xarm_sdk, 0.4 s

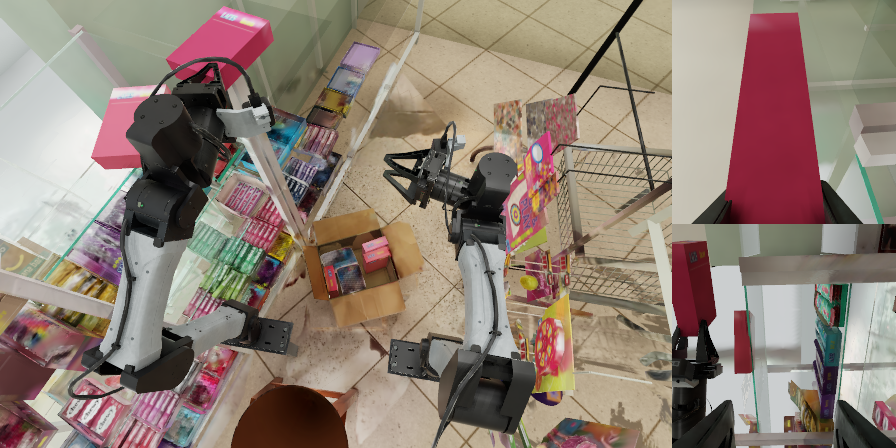R 309 -76 927, 31 95 -1, -2 -1 -100, 49. L 333 219 1092, 99 14 -5, -6 2 -100, 36. Camera -72 -74 1496, 40 13 -91, 16 -98 -7
right.set_servo_cartesian([308.8, -75.6, 927.3, -90.7, 1.0, -17.8])
right.set_gripper_position(424)
left.set_servo_cartesian([332.7, 219.5, 1092.2, -93.1, 1.3, -82.2])
left.set_gripper_position(314)

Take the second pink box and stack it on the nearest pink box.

right.set_servo_cartesian([308.8, -75.6, 927.1, -90.8, 0.9, -17.8])
right.set_gripper_position(432)
left.set_servo_cartesian([306.9, 265.9, 1105.9, -91.1, 0.8, -59.9])
left.set_gripper_position(255)
